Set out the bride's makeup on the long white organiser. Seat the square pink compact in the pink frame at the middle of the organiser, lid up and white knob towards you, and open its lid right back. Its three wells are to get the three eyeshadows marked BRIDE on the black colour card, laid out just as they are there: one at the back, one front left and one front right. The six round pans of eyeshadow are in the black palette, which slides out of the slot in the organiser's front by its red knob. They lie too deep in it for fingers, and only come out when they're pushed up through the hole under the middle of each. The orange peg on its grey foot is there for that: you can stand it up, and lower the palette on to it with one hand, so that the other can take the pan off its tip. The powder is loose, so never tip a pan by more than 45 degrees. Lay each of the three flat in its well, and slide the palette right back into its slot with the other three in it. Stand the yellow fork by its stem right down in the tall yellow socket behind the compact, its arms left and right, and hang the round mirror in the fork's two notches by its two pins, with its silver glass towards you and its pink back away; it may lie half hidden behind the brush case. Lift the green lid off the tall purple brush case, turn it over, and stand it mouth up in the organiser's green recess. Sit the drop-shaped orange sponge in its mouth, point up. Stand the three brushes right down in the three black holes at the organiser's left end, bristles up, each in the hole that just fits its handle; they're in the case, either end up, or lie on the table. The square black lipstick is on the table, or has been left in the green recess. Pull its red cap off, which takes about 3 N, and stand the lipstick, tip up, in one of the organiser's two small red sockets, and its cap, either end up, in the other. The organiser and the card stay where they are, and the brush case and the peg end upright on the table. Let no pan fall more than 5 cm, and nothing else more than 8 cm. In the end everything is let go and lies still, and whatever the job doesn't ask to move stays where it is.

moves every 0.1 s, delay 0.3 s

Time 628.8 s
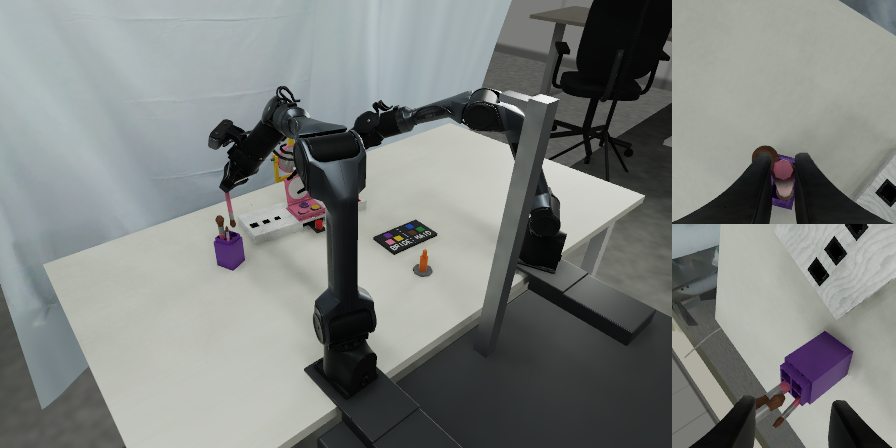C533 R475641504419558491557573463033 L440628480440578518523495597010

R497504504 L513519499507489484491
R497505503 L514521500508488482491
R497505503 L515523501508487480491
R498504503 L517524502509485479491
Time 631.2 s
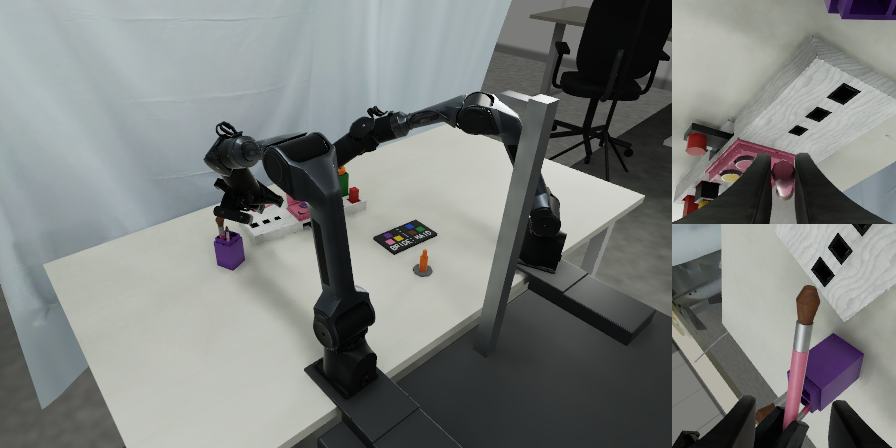C533 R472643504418557492555573460033 L456649489515584552408493539010

hold
hold
R492510497497499500500
R484519495493499501500
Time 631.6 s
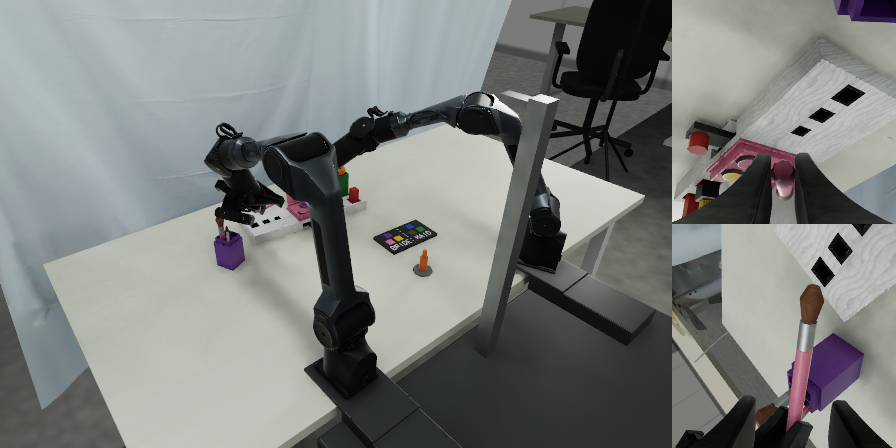C533 R472643504418557492555573460033 L456649489516584552408494538010

R477524495495498501500
R475525495498496502500
R478518493500496501500
R481511491500497501500
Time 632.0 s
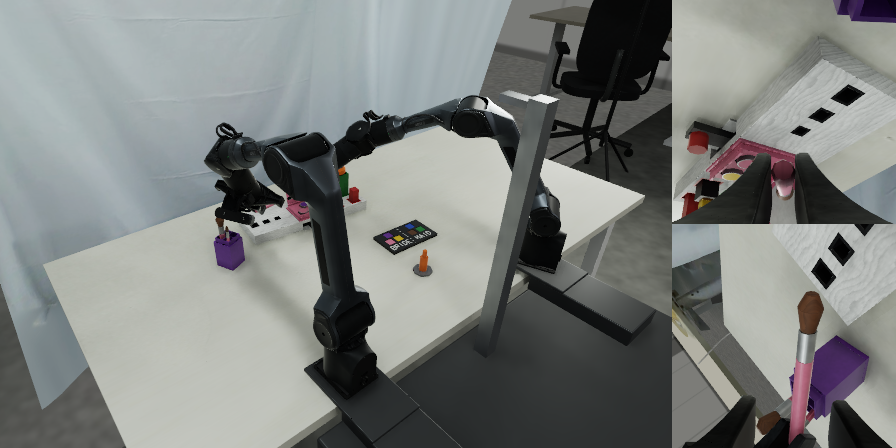C533 R468646504417556490554572456033 L456649489516584552408494538010

R486506491
R489504492
R495503495
R499502497
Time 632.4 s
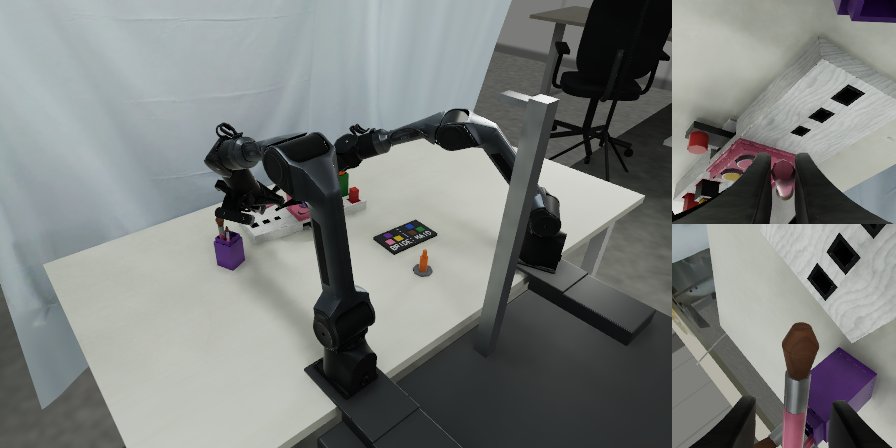C533 R461653503417554488553572455033 L456649489516584552408494538010

R501501498
R501500498
R501500498
R501500498
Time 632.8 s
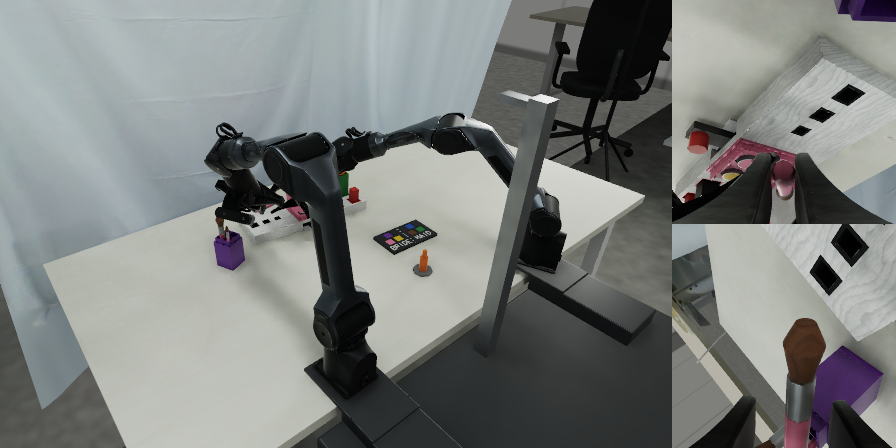C533 R459654502417554488553572455033 L456649489516584552408494538010

R501501498500498500467
R500500498500498500467
R500500498500499500482
R500499498500499500491
R500499499500500500491
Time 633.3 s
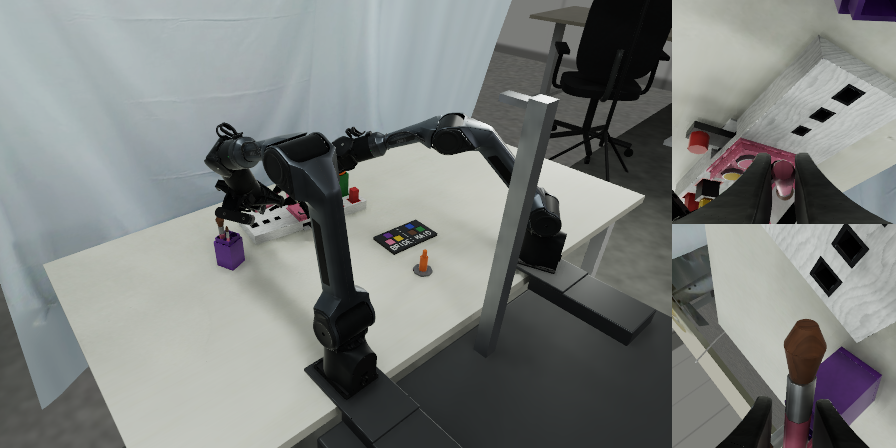C533 R459654502417554488553572456014 L456649490516584552408494538010

R500499499500500500491
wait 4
R500500500 L500500500500500500514
L500499500500500500514
L500499500500500500511
hold
R501498511511500501491 L500487492500501500500
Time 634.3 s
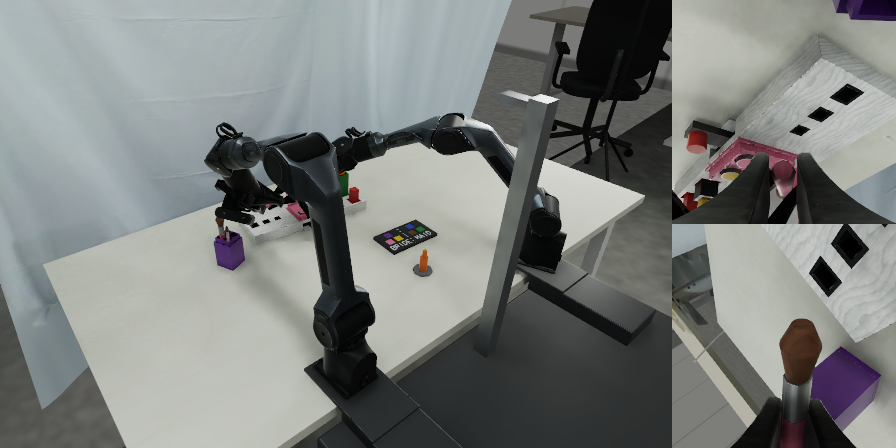C533 R459654502417554487554572456010 L456649490515584552408494538017

R501497520521499501491 L500474483499502500500
R502494532538496502491 L496471481
R503491539550493502491 L490474482500499501500
R502487540558489502491 L491486488
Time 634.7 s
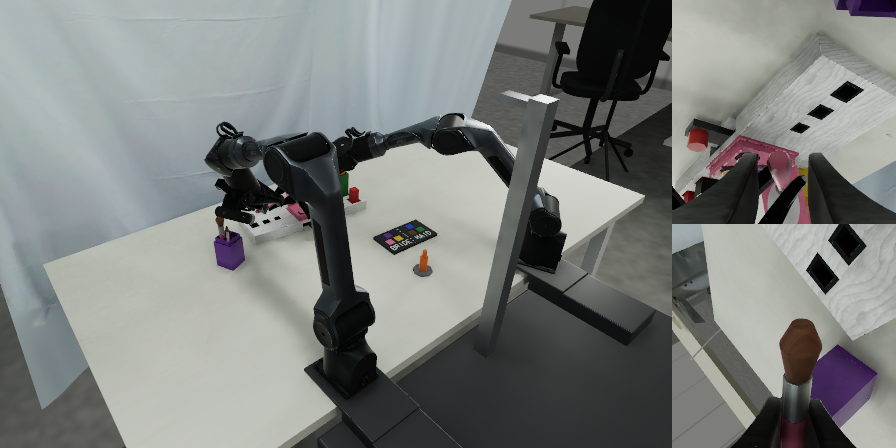C533 R459654502417555488555574460010 L457647489516584552408494538022

R500485537562487501491 L494494492
R497484530562485501491 L496498495
R495482523561484502491 L497499497
R492482514559483503491 L498499497
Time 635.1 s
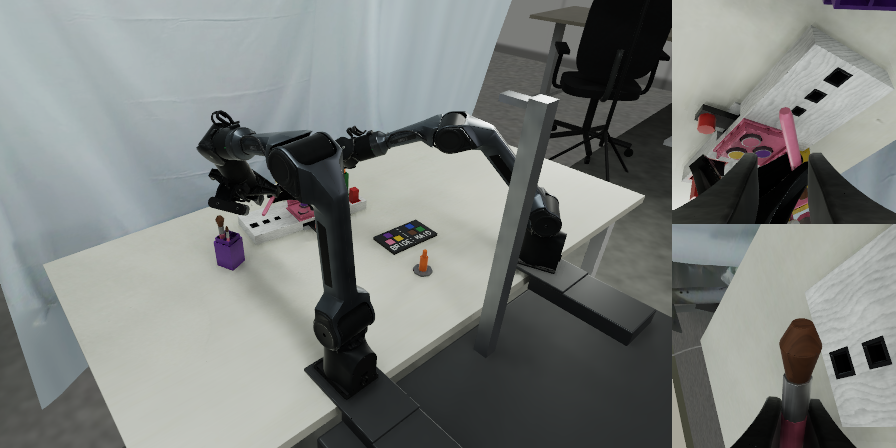C533 R460653513417555508556583507010 L455640485515583553408493538022

R490482508557483503491 L498498497
R488486498554482503491 L498498498
R488494490553482503491 L498499499
R490507486544483501491
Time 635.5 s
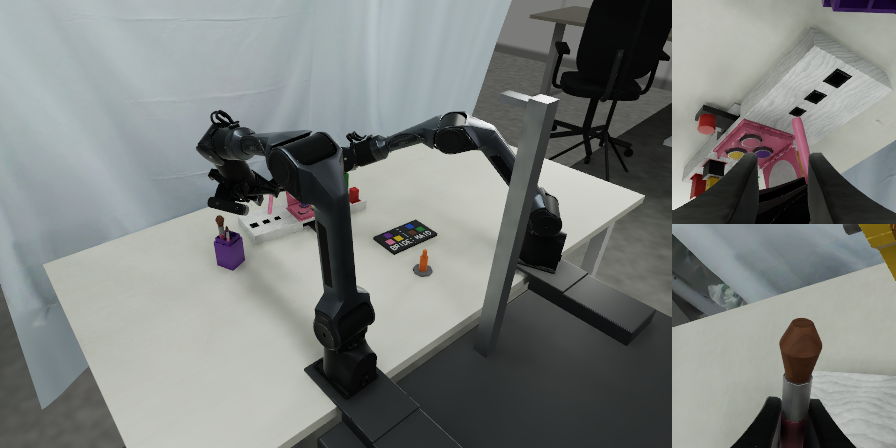C533 R458649520413544524548558566010 L455640485515584553408493538022

R493516484536485500491
R496518489522491500491
R499518495511496500491
R500511499505499501491
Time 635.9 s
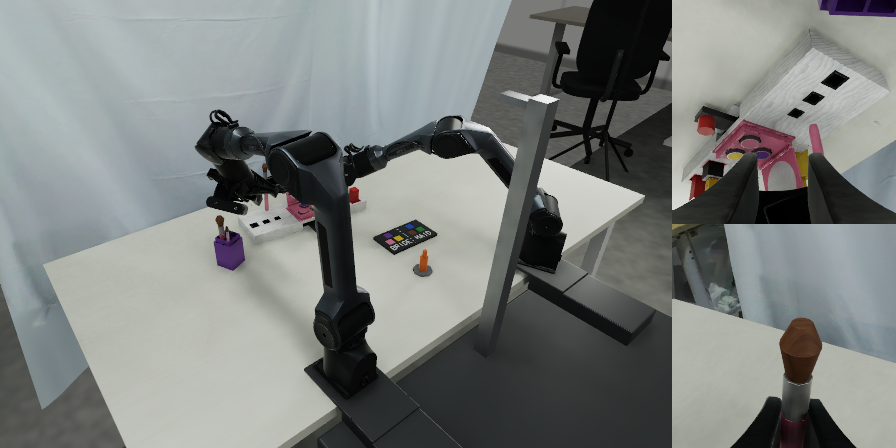C533 R454647517407529524529514595010 L454639484515584553408493538022

R501505501
R501502501
hold
hold
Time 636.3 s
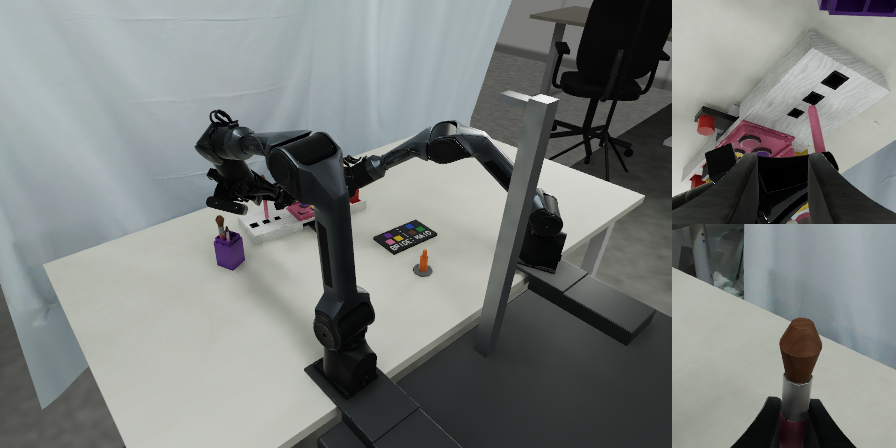C533 R453652515406527522523501597010 L454639484515584553408493538022

R501501501
hold
hold
hold
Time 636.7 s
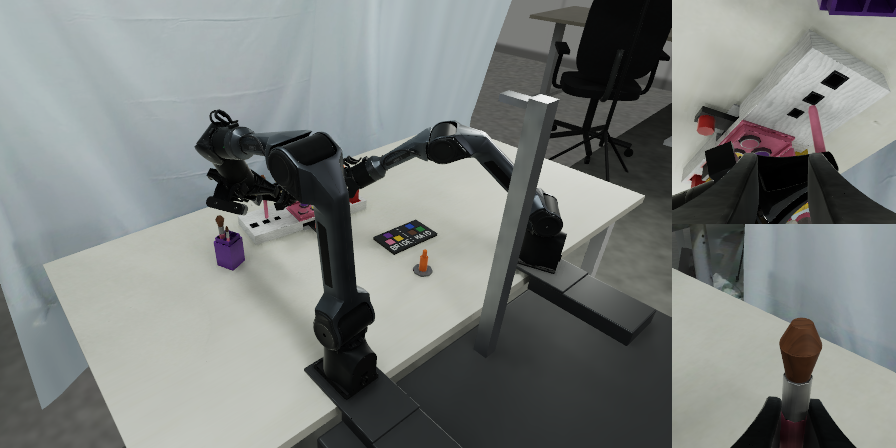C533 R453652515406526522523500597010 L454639484515584553408493538022

hold
hold
hold
R499502501
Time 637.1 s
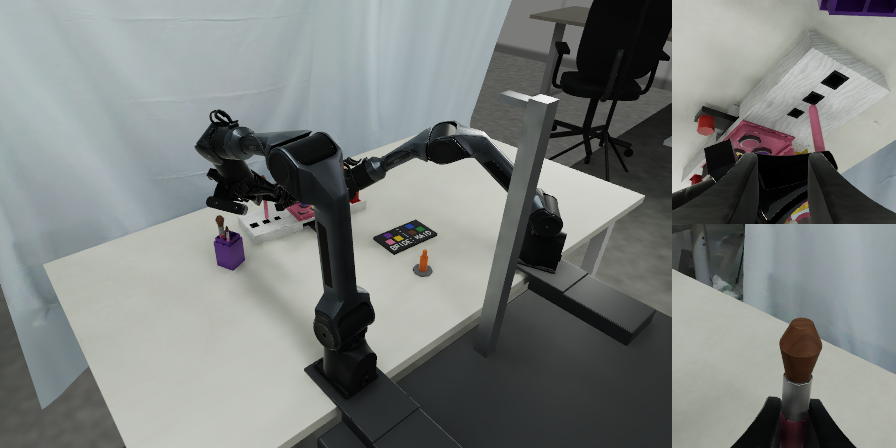C533 R453652515406525522523500597010 L454639484515584553408493538022

R498503500
R498505500
R498504500
R498502500
R498501500
R499503499
R499504500
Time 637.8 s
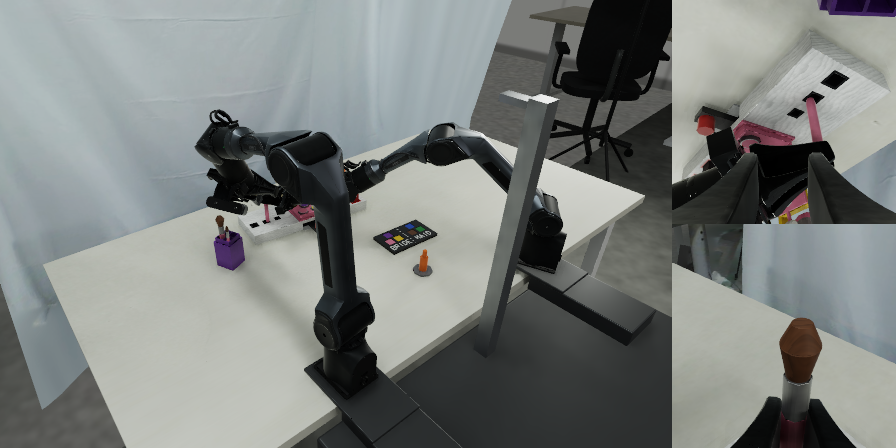C533 R453655516406526523523500597010 L454639484515584553408493538022

R499504500
R499503500
hold
hold
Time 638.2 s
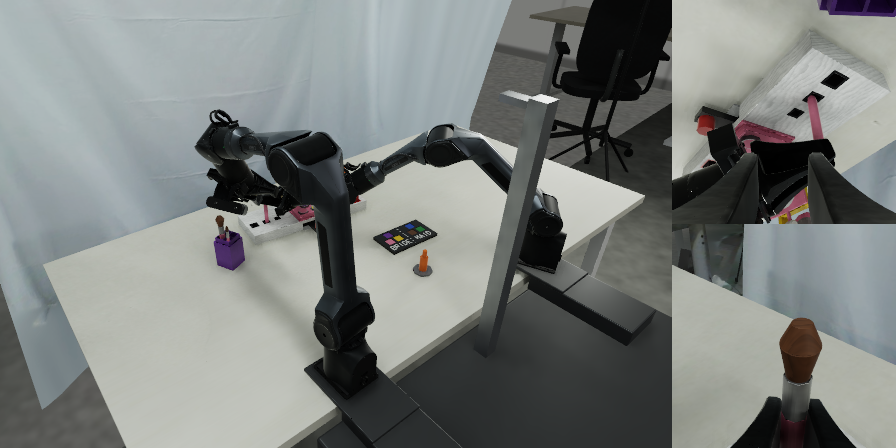C533 R453656515406525523523500597010 L454639484515584553408493538022

hold
R499504500
R499507500
R499508501
R499510500
R500509500
R500508500
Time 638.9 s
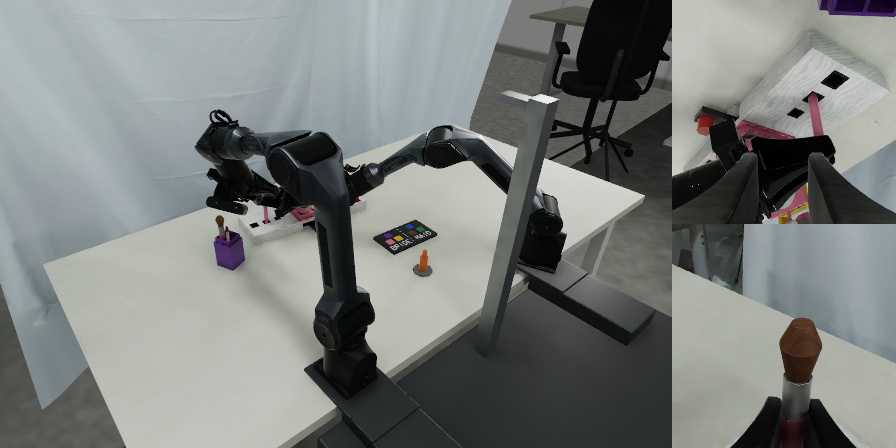C533 R453657515406525523523500597010 L454639484515584553408493538022

R500509500
R500508500
R500505500
R500503500
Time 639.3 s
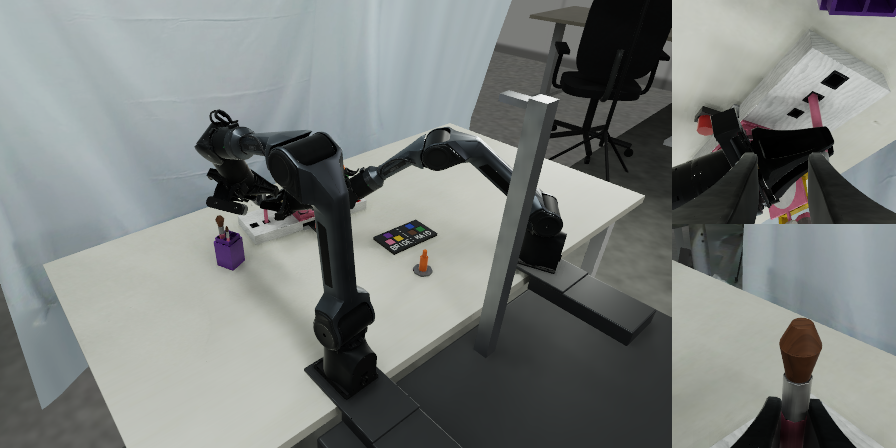C533 R453659515406525523523500597010 L454639484515584553408493538022

R500502500
R500502500
R500502500
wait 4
R500500500500500500514 L497503494498505508515
R500499500500500500514 L494507489495510516515
R500500500500500500511 L492511481491521528507
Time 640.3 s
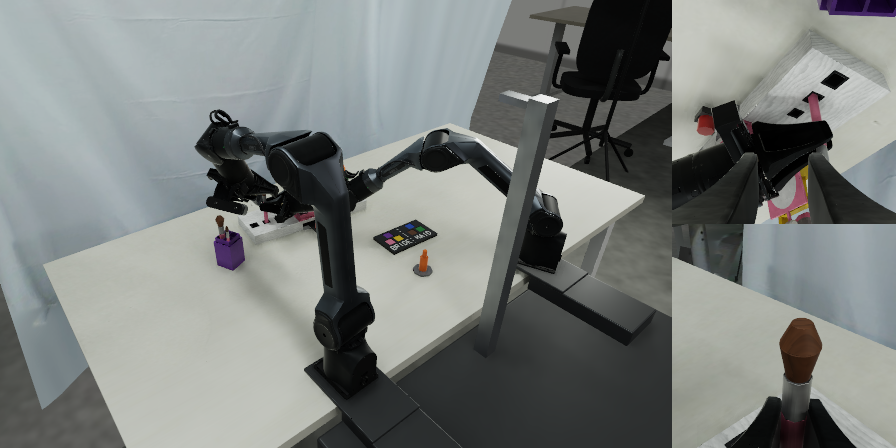C533 R453661515406525523523500597010 L454639484515584553408493538022

R500498500 L492514476488530537500
R510492498 L490512476486538542500
R521487495501500502500 L489509477485541544500
R524488494 L488503481484544543500
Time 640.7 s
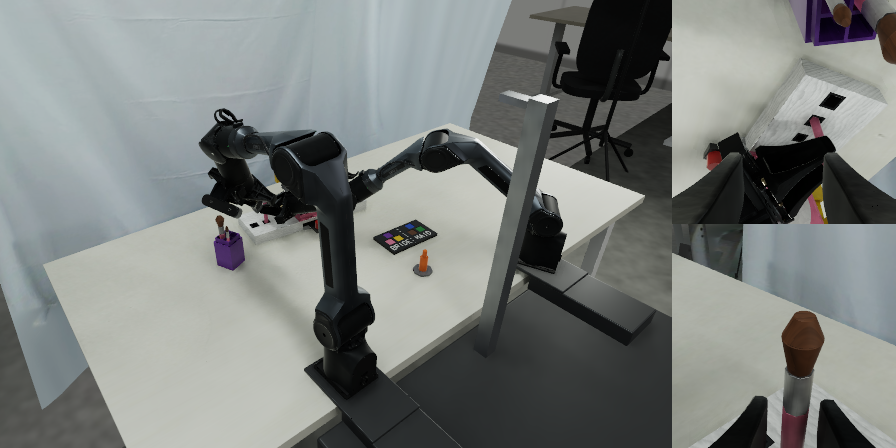C533 R453662515406526523523500597023 L453642479506589545416480551036

R521486495501500503500 L487499484484545542500
R512487497 L488495489484546541500
R506488498 L489492493483546540500
R502489499 L492492498484543536500
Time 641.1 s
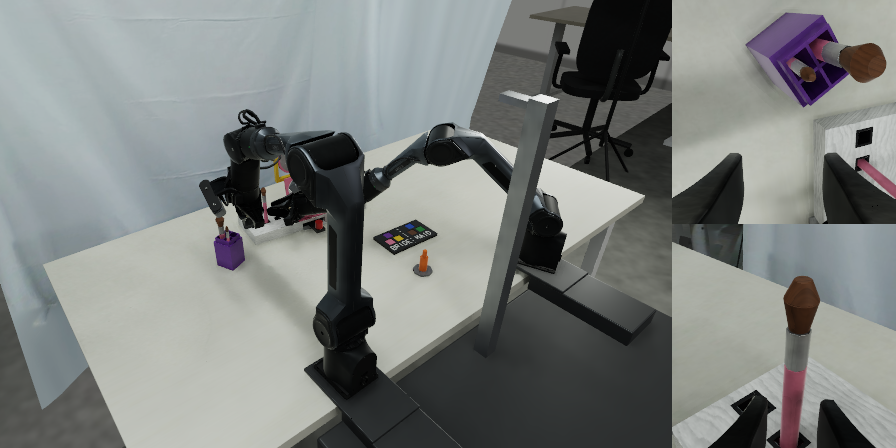C533 R459662514407528523523500597023 L450644471482593532463463585036

R500489500 L494493502485539532500
R500489500 L496497505489530523500
R500489500 L497501506491522516500
R500491500 L499502506496513509500
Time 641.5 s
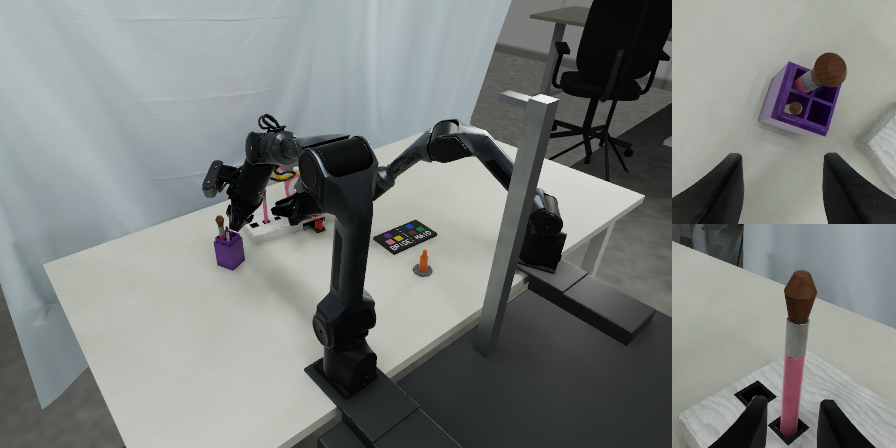C533 R461662514407528523524500597023 L446643468460587529522478595037

R500494500 L501501505499507505500
R500498500 L502501504500504502500
L502501504500503501500
L502501504
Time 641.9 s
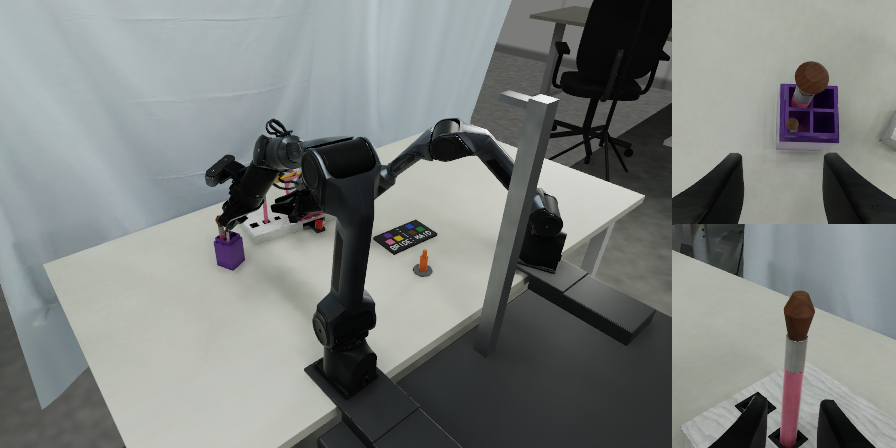C533 R461659514406525523523500597023 L445643468453583531545492589037

L502501504
L502501503
L501501502
hold
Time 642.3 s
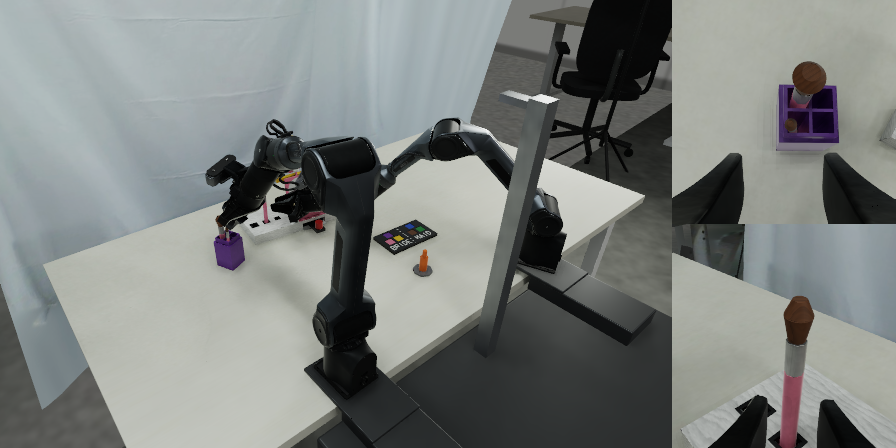C533 R461659514406525523523500597023 L445643469453583531546493588037

hold
hold
L496508505502502504500
L492516510504504508500
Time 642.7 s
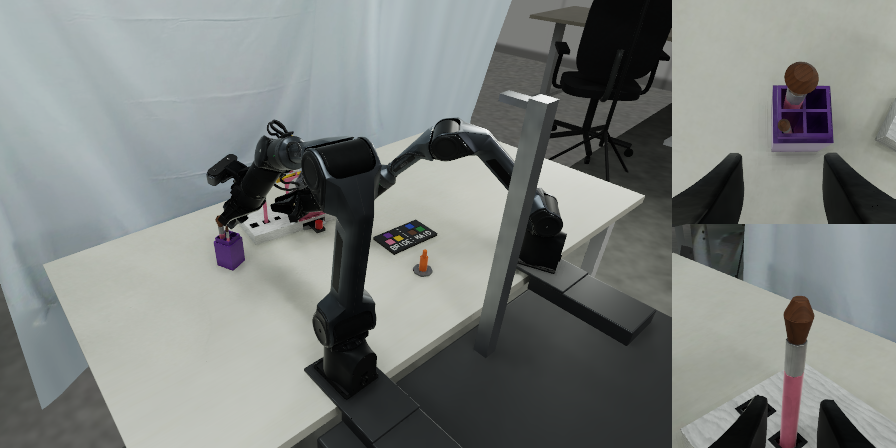C533 R461659514406525523523500597023 L445643469453582532547492588037

L491523511505502507500
L491527510505499505500
L490523509504497502500
L487519507504496500500
L488514505503496499500
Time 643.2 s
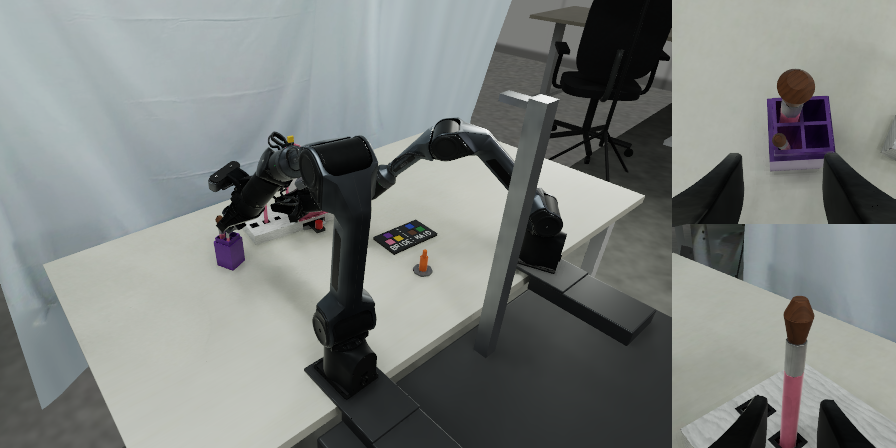C533 R461659514406525523523500597023 L443648472448577536551494586037

L489511503502496499500
L491507500501496499500
L494503499501497499500
L495500499501497500500
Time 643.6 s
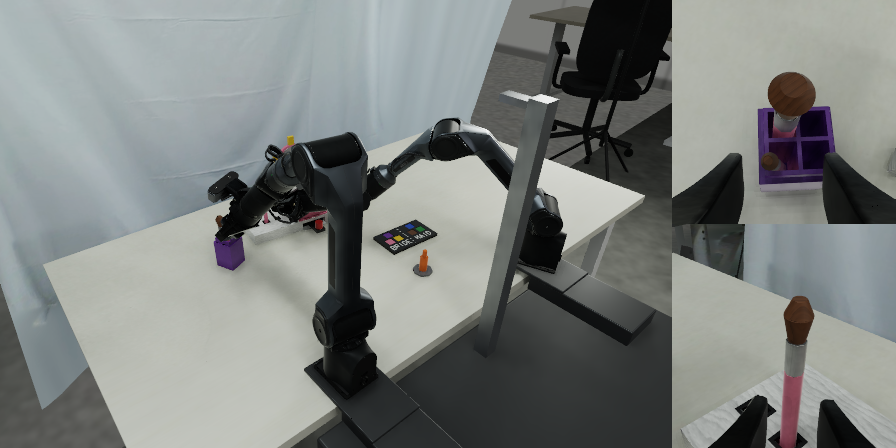C533 R461659514406525523523500597023 L440654474447576538550492586037

L496499499
L496499499
L496499498
L497499499500498499463
